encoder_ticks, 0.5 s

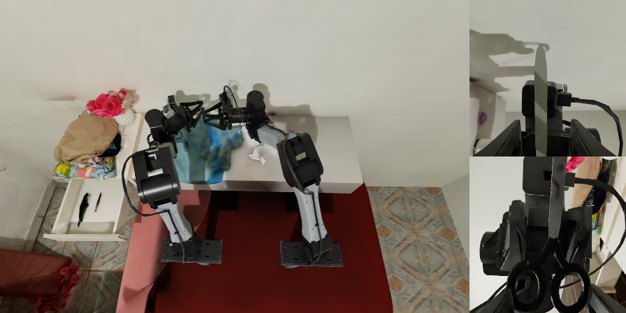R joints 25 132 92 43 -71 87, 431 169 319, -11 99 1, 9 2 -100, 51. L joints 17 110 56 54 65 -91, 475 197 322, 68 -74 0, 0 1 100, 35. Camera -106 47 1062, 46 2 -89, 3 -100 -1
2334,3550,3090,2535,1239,3037,51,2246,3296,2690,2661,2784,1014,35

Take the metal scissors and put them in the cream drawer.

2334,3550,3090,2535,1239,3037,46,2246,3292,2692,2639,2782,1026,13
